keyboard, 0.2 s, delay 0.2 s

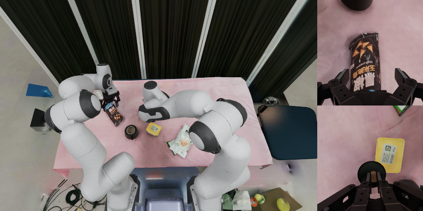R -56 1066 563, -2 100 -3, -33 -4 -94, 10. L -349 1112 655, 1 91 -42, -77 -26 -58, 85. Camera 1190, -1 85 52, 100 1 0

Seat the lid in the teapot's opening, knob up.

R> a19 f1 s9 x10 L> x1
